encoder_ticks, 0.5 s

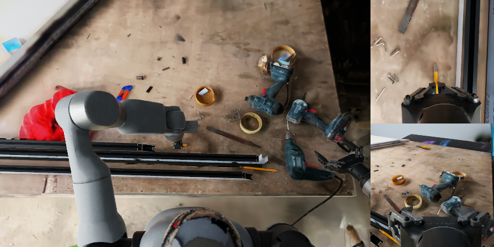R joints -143 48 111 120 55 -30 -48, 303 -472 267, 77 30 -56, 36 -93 0, 102. L joints 135 81 -62 -100 -90 29 15, 390 27 14, -1 -11 -99, -100 1 1, 6. Camera 54 29 1257, 33 -2 -94, -4 -100 1
423,2592,3309,3417,2676,1705,1500,102,3588,2971,1341,909,1020,2378,2215,6

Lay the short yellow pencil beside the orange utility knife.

423,2592,3309,3417,2676,1705,1500,102,3546,2954,1342,892,1027,2383,2243,0
